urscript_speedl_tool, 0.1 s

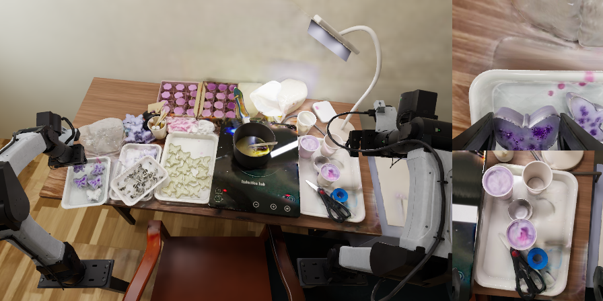R 403 615 402, 0 88 47, 100 0 -1, 98. L -513 857 476, -2 97 23, 99 -1 14, 47. Camera 916, 2 85 53, 100 -3 0

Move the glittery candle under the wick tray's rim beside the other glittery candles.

speedl(in_tool([0.000, 0.000, 0.000, 0.00, 0.00, 0.00]), a=5) # right
rq_move(0) # right
speedl(in_tool([-0.004, -0.012, 0.017, 0.00, 0.00, 0.00]), a=5) # left
rq_move(160) # left
